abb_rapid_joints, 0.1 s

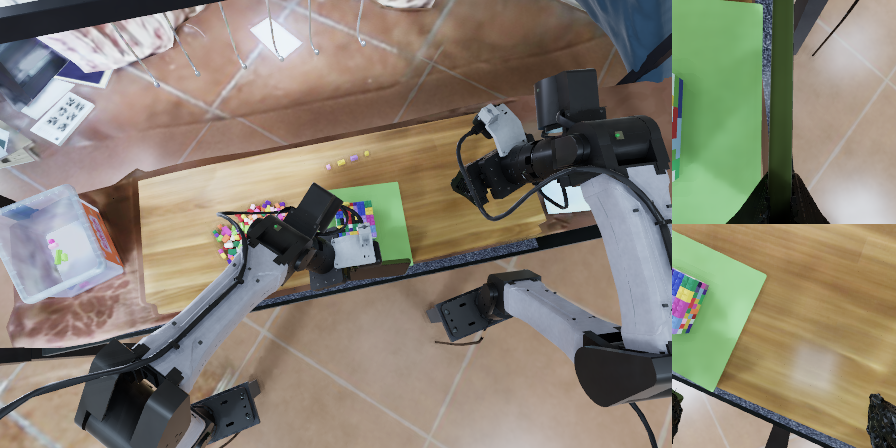R joints -14 64 67 -76 -16 -22, 221 -315 208, 35 20 -91, 19 -97 -14, 94. L joints -54 107 77 -46 29 43, 163 -57 94, -26 -46 -85, -95 25 16, 8. Camera 64 8 811, 26 -10 -96, -36 -93 0
T_ROB_R: MoveAbsJ [-13.7,63.7,67.3,-75.9,-16.1,-21.5], vmax, fine, tool0;
T_ROB_R: g_MoveTo 93.7;
T_ROB_L: MoveAbsJ [-54.3,106.6,77.1,-45.7,28.6,43.2], vmax, fine, tool0;
T_ROB_L: g_MoveTo 8.3;

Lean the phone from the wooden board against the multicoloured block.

T_ROB_R: g_MoveTo 94.0;
T_ROB_L: MoveAbsJ [-51.7,110.6,81.8,-47.6,29.2,45.8], vmax, fine, tool0;
T_ROB_L: g_MoveTo 0.0;
